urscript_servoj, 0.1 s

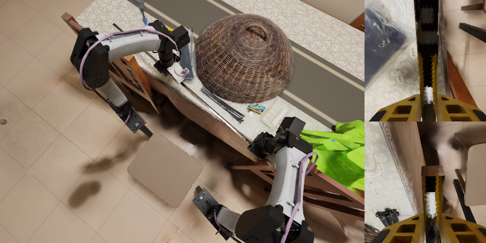R joints 14 99 75 -63 -9 101, 306 -205 95, 2 17 -99, -100 -7 -3, 13. L joints -5 90 65 -63 0 82, 274 289 92, 3 1 -100, -100 -7 -3, 13. Camera 35 -62 809, 17 18 -97, 74 -68 0
servoj([0.2486, 1.7236, 1.3027, -1.0921, -0.1570, 1.7547]) # right
rq_move(221) # right
servoj([-0.0825, 1.5722, 1.1363, -1.1062, -0.0043, 1.4243]) # left
rq_move(221) # left

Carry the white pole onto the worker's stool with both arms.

servoj([0.1953, 1.4866, 1.2484, -1.2760, -0.1667, 1.7537]) # right
rq_move(238) # right
servoj([-0.1866, 1.4552, 1.2230, -1.3051, -0.0093, 1.3567]) # left
rq_move(240) # left
